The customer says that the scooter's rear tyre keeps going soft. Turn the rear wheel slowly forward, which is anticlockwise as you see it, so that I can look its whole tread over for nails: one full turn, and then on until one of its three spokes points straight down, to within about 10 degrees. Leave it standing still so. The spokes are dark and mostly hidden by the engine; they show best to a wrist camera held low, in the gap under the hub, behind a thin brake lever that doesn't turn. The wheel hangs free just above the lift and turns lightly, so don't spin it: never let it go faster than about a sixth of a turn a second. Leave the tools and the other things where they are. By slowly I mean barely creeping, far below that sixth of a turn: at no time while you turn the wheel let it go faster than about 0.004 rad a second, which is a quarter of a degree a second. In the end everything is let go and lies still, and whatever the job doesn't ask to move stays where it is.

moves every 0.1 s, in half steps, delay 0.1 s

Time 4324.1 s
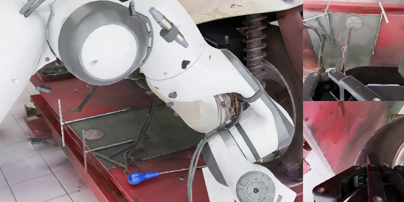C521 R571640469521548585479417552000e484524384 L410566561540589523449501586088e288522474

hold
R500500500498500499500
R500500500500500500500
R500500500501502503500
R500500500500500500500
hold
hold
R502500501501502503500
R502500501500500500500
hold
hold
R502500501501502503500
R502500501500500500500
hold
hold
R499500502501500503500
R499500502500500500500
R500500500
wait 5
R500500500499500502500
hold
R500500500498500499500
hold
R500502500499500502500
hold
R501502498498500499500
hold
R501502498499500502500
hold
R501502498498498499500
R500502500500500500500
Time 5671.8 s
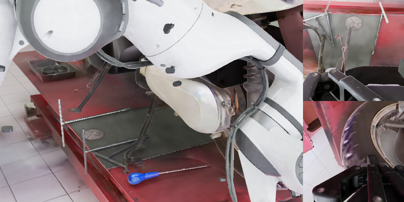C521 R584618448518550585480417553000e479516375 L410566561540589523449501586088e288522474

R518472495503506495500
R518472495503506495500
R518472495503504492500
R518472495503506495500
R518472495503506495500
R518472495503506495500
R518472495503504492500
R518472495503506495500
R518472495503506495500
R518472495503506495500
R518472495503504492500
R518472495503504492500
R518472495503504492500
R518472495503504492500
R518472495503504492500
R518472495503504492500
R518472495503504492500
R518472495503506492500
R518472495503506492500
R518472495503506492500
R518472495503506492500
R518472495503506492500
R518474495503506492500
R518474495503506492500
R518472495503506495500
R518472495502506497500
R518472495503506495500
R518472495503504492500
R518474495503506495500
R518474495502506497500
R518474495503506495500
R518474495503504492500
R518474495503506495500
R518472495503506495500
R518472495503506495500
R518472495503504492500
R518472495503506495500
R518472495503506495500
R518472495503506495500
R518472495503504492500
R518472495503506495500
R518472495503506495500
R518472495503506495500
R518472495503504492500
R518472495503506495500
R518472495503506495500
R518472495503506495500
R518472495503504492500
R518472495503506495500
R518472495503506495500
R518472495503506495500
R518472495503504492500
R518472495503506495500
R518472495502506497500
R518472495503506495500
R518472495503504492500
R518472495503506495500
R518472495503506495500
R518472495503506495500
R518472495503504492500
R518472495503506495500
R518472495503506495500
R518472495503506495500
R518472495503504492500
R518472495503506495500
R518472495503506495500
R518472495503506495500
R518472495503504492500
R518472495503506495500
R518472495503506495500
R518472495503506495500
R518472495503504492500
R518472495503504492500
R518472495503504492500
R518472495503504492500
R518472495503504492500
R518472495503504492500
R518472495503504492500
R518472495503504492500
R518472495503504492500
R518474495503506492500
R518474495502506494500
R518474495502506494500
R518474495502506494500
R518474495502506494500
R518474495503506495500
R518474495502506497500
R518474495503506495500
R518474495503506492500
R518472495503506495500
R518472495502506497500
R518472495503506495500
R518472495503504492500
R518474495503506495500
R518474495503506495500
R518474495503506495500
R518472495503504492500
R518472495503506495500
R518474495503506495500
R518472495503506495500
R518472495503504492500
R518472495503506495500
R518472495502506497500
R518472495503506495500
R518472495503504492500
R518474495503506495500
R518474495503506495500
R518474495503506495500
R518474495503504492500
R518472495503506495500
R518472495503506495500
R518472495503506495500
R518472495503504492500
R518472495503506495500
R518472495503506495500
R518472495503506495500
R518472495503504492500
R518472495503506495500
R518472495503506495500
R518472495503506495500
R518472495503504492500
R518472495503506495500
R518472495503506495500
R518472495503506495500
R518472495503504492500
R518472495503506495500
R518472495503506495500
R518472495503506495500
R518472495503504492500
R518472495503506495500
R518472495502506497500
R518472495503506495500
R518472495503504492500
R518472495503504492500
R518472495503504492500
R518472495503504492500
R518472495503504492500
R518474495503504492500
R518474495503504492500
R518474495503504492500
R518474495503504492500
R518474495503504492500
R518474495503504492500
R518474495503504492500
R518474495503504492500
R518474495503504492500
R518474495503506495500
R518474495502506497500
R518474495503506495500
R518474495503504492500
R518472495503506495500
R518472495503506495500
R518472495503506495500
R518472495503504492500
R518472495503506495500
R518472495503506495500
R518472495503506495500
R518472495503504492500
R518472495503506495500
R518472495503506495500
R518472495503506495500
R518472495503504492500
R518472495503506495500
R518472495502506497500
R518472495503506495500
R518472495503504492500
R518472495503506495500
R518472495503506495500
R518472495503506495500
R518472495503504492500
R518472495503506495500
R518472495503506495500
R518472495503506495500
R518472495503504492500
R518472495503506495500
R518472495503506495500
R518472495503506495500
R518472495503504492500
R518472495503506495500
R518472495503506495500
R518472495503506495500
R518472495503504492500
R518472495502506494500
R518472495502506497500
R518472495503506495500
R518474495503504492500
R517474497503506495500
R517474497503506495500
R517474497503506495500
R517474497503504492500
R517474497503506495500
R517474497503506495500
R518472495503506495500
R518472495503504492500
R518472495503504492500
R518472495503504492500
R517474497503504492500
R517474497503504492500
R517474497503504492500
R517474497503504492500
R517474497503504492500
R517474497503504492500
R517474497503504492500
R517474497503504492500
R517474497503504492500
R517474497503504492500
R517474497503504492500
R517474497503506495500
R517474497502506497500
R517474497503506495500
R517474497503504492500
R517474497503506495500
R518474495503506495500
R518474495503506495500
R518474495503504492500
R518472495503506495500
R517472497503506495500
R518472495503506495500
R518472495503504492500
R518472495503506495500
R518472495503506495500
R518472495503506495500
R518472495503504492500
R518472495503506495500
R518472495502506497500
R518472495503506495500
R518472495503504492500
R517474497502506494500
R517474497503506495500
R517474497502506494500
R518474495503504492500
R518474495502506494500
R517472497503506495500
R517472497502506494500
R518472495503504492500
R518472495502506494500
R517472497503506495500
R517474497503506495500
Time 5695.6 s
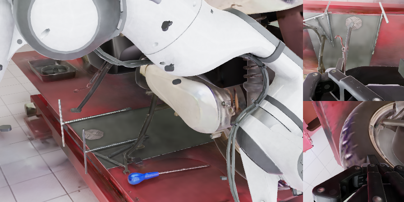C521 R585616447518550585480417553000e478515375 L410566561540589523449501586088e288522474

R517474497503504492500
R517474497503506495500
R517474497502506497500
R517474497503506495500
R517472497503504492500
R517472497503506495500
R517472497503506495500
R517472497503506495500
R517472497503504492500
R517472497503506495500
R518472495503506495500
R518472495503506495500
R518472495503504492500
R518472495503506495500
R518472495503506495500
R517472497503506495500
R517472497503504492500
R517472497503504492500
R518472495503504492500
R517472497503504492500
R517472497503504492500
R517472497503504492500
R517472497503504492500
R517472497503504492500
R517472497503504492500
R517472497503504492500
R517472497503504492500
R517472497503504492500
R517472497503504492500
R517472497503504492500
R517472497503506495500
R517472497502506497500
R517472497503506495500
R517472497503504492500
R517472497503506495500
R517472497503506495500
R517472497503506495500
R517472497503504492500
R517472497503506495500
R517472497503506495500
R517472497503506495500
R517472497503504492500
R517472497503506495500
R517472497503506495500
R518472495503506495500
R518472495503504492500
R518472495503506495500
R518472495503506495500
R518472495503506495500
R517472497503504492500
R517472497503506495500
R517472497503506495500
R517472497503506495500
R517472497503504492500
R518472495503506495500
R518472495503506495500
R518472495503506495500
R518472495503504492500
R518472495503506495500
R518472495503506495500
R518472495503506495500
R518472495503504492500
R518472495503506495500
R518472495502506497500
R517472497503506495500
R517472497503504492500
R517472497502506494500
R518472495503506495500
R518472495503506495500
R517472497503504492500
R517472497503506495500
R517472497503506495500
R517472497503506495500
R517472497503504492500
R517472497503506495500
R517472497503506495500
R518472495503506495500
R518472495503504492500
R518472495503504492500
R518472495503504492500
R518472495503504492500
R517472497503504492500
R517472497503504492500
R517472497503504492500
R517472497503504492500
R517472497503504492500
R517472497503504492500
R517472497503504492500
R517472497503504492500
R517472497503504492500
R517472497503504492500
R517472497503506495500
R517472497502506497500
R517472497503506495500
R517472497503504492500
R517472497503506495500
R517472497503506495500
R517472497503506495500
R517472497503504492500
R517472497503506495500
R517472497503506495500
R517472497503506495500
R517472497503504492500
R517472497503506495500
R517472497503506495500
R517472497503506495500
R517472497503504492500
R517472497503506495500
R517472497502506497500
R517472497503506495500
R517472497503504492500
R517472497503506495500
R517472497503506495500
R517472497503506495500
R517472497503504492500
R517472497503506495500
R518472495503506495500
R518472495503506495500
R517472497503504492500
R517472497503506495500
R517472497503506495500
R517472497503506495500
R517472497503504492500
R517472497503506495500
R518472495503506495500
R518472495503506495500
R518470495503504492500
R518470495503506495500
R518470495503506495500
R517472497503506495500
R517472497503504492500
R517472497503506495500
R517472497502506497500
R517472497503506495500
R517472497503504492500
R517472497502506494500
R517472497502506497500
R517472497502506494500
R517472497503504492500
R517472497503504492500
R517474497503504492500
R517474497503504492500
R517474497503504492500
R517474497503504492500
R517474497503504492500
R517474497503504492500
R517474497503504492500
R517474497503504492500
R517474497503504492500
R517474497503504492500
R517474497503504492500
R517474497503504492500
R517474497503506495500
R517472497502506497500
R517472497503506495500
R517472497503504492500
R517474497503506495500
R517474497503506495500
R517474497503506495500
R517472497503504492500
R517472497503506495500
R517472497503506495500
R517472497503506495500
R517472497503504492500
R517472497503506495500
R517472497503506495500
R517472497503506495500
R517472497503504492500
R517472497503506495500
R517472497503506495500
R517472497503506495500
R517472497503504492500
R517472497503506495500
R517472497503506495500
R517472497503506495500
R517472497503504492500
R517472497503506495500
R517472497503506495500
R517472497503506495500
R517472497503504492500
R517472497503506495500
R517472497503506495500
R517472497503506495500
R517472497503504492500
R517472497503506495500
R517472497503506495500
R517472497503506495500
R517472497503504492500
R517472497503506495500
R517472497503506495500
R517472497503506495500
R517472497503504492500
R517472497503506495500
R517470497503506495500
R517470497503506495500
R517470497503504492500
R517470497503506495500
R517472497503506495500
R517472497503506495500
R517472497503504492500
R517472497503504492500
R517472497503504492500
R517472497503504492500
R517472497503504492500
R517472497503504492500
R517472497503504492500
R517472497503504492500
R517472497503504492500
R517472497503504492500
R517472497503504492500
R517472497503504492500
R517472497503504492500
R517472497503504492500
R517472497503506495500
R517472497502506497500
R517472497503506495500
R517472497503504492500
R517472497503506495500
R517472497503506495500
R517472497503506495500
R517472497503504492500
R517472497503506495500
R517472497503506495500
R517472497503506495500
R517472497503504492500
R517472497503506495500
R517472497503506495500
R517472497503506495500
R517472497503504492500
R517472497503506495500
R517472497502506497500
R517472497503506495500
R517472497503504492500
R517472497503506495500
R517472497503506495500
R517472497503506495500
R517472497503504492500
R517472497503506495500
R517472497503506495500
R517472497503506495500
R517472497503504492500
R517472497503506495500
R517472497503506495500
R517472497503506495500
R517470497503504492500
R517470497503506495500
R517472497503506495500
R517472497503506495500
R517472497503504492500
R517472497503506495500
R517472497503506495500
R517472497503506495500
R517472497503504492500
R517472497503506495500
R517472497503506495500
R517470497503506495500
R517470497503504492500
R517470497503506495500
R517472497502506497500
R517472497503506495500
R517472497503504492500
R517472497503504492500
R517472497503504492500
R517472497503504492500
R517472497503504492500
R517472497503504492500
R517472497503504492500
R517472497503504492500
R517472497503504492500
R517472497503504492500
R517472497503504492500
R517472497503504492500
R517472497503504492500
R517472497503504492500
R517472497503506495500
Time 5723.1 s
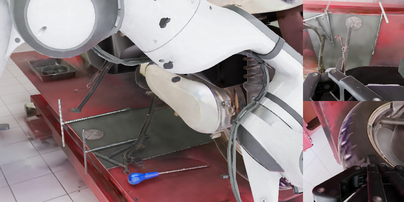C521 R585615447518550585480418553000e478515375 L410566561540589523449501586088e288522474

R517472497502506497500
R517472497503506495500
R517472497503504492500
R517472497503506495500
R517472497503506495500
R517472497503506495500
R517472497503504492500
R517472497503506495500
R517472497503506495500
R517472497503506495500
R517472497503504492500
R517472497503506495500
R517472497503506495500
R517472497503506495500
R517472497503504492500
R517472497503506495500
R517472497503506495500
R517472497503506495500
R517472497503504492500
R517472497503506495500
R517472497503506495500
R517472497503506495500
R517472497503504492500
R517472497503506495500
R517472497503506495500
R517472497503506495500
R517472497503504492500
R517472497503506495500
R517472497503506495500
R517472497503506495500
R517472497503504492500
R517470497503506495500
R517470497503506495500
R517470497503506495500
R517472497503504492500
R517472497503506495500
R517472497503506495500
R517472497503506495500
R517472497503504492500
R517472497503506495500
R517472497503506495500
R517472497503506495500
R517472497503504492500
R517470497503506495500
R517470497503506495500
R517470497503506495500
R517472497503504492500
R517472497503504492500
R517472497503504492500
R517472497503504492500
R517472497503504492500
R517472497503504492500
R517472497503504492500
R517472497503504492500
R517472497503504492500
R517472497503504492500
R517472497502504494500
R517472497502504494500
R517472497502504494500
R517474497503504495500
R516474498503504495500
R516476498503506495500
R517474500503506495500
R517474500503506495500
R516476498503506495500
R516476498503506495500
R516476498503506495500
R516476498503506495500
R516476498503506495500
R516474498503506495500
R516474498504506498500
R516474498503506495500
R516474498503504495500
R516474498503506495500
R516474498504506498500
R516474498503506495500
R516474498504504493500
R516474498503506495500
R516474498505506496500
R516474498503506495500
R516474498503504492500
R516474498503506495500
R516474498505506496500
R516474498503506495500
R516474498503504492500
R516474498503506495500
R516474498505506496500
R516474498503506495500
R516474498503504492500
R516474498503506495500
R516474498505506496500
R516474498503506495500
R516474498503504492500
R516474498503506495500
R516474498505506496500
R516474498503506495500
R516474498503504492500
R516474498503506495500
R516474498505506496500
R516474498503506495500
R517474497503504492500
R516474498503506495500
R516474498505506496500
R517474497503506495500
R517472497503504492500
R516472498503506495500
R516472498505506496500
R517472497503506495500
R516472498503504492500
R516472498503506495500
R517472497505506496500
R517472497503506495500
R517472497503504492500
R517472497503506495500
R517472497505506496500
R517472497503506495500
R517472497503504492500
R516472498503504492500
R517472497503504492500
R517472497503504492500
R517472497503504492500
R516472498503504492500
R516472498504504493500
R516472498504504493500
R516472498504504493500
R516474498504504493500
R516474498503504492500
R516474498502504494500
R516474498502504494500
R516474498502504494500
R516474498503506495500
R516474498504506498500
R516474498503506495500
R516474498503504495500
R516474498503506495500
R516474498505506496500
R516474498503506495500
R516474498503504492500
R516474498503506495500
R516474498505506496500
R516474498503506495500
R516474498503504492500
R516474498503506495500
R516474498505506496500
R516474498503506495500
R516474498503504492500
R516474498503506495500
R516474498505506496500
R516474498503506495500
R516474498503504492500
R516474498503506495500
R516474498505506496500
R516474498503506495500
R516472498503504492500
R516472498503506495500
R516474498505506496500
R516472498503506495500
R516472498503504492500
R516472498503506495500
R516472498505506496500
R516472498503506495500
R516472498503504492500
R516472498503506495500
R516472498505506496500
R516472498503506495500
R516472498503504492500
R516472498503506495500
R516472498505506496500
R516472498503506495500
R516472498503504492500
R516472498503506495500
R517472497505506496500
R517472497503506495500
R517472497503504492500
R516472498503506495500
R516472498504506498500
R517472497503506495500
R517472497503504492500
R516472498503504492500
